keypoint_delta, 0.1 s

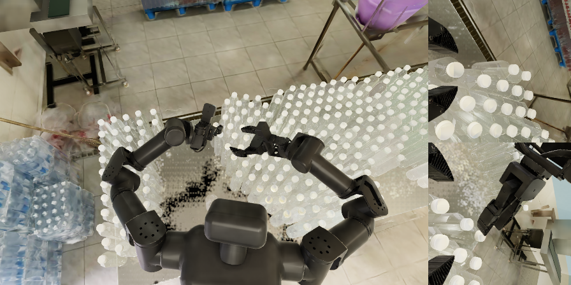R 103 926 497, -75 49 43, 50 0 87, 105. L 8 943 581, 27 71 65, 92 1 -39, 50. Camera 1196, 1 89 46, 100 -1 0

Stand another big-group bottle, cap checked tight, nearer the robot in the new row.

R500500500500500500500500500 L501498501504500498496500502
